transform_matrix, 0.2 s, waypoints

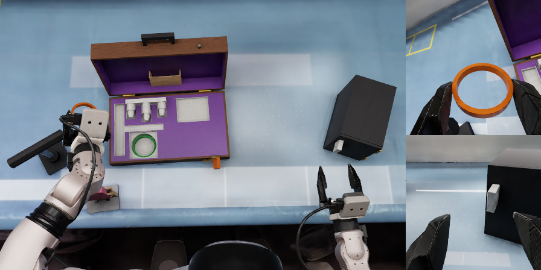R 249 -261 97, 100 6 -8, 6 -100 0, 59. L 358 286 148, 82 26 -51, 3 -91 -42, 57. Camera 98 33 940, 27 0 -96, 0 -100 0
right matrix: 0.081 0.055 0.995 0.249 0.003 -0.998 0.055 -0.261 0.997 -0.002 -0.081 0.097; gripper: 0.059
left matrix: 0.571 0.027 0.820 0.358 -0.329 -0.908 0.260 0.286 0.752 -0.419 -0.510 0.148; gripper: 0.057

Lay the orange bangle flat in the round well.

right matrix: 0.087 0.052 0.995 0.249 0.004 -0.999 0.052 -0.261 0.996 -0.001 -0.087 0.097; gripper: 0.060
left matrix: 0.497 0.121 0.859 0.351 -0.190 -0.951 0.244 0.239 0.847 -0.285 -0.450 0.129; gripper: 0.016
